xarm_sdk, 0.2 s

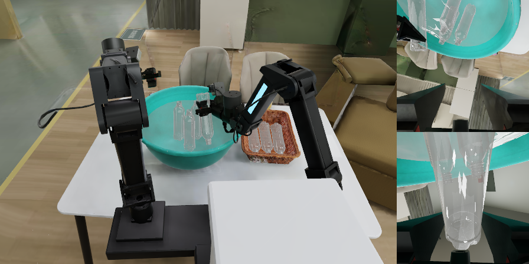R 463 54 261, 84 52 -17, -49 85 18, 49. L 378 258 394, 74 -31 -59, 21 95 -24, 55. Camera -466 128 847, 78 -5 -62, -5 -100 1
right.set_servo_cartesian([462.9, 54.3, 261.1, 132.7, 75.6, 163.5])
right.set_gripper_position(488)
left.set_servo_cartesian([377.7, 257.7, 393.9, -157.9, 50.5, -175.1])
left.set_gripper_position(548)

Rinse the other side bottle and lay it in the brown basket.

right.set_servo_cartesian([458.4, 53.3, 242.9, 130.9, 76.1, 161.9])
right.set_gripper_position(80)
left.set_servo_cartesian([382.7, 260.2, 389.9, -169.1, 47.3, -187.6])
left.set_gripper_position(552)
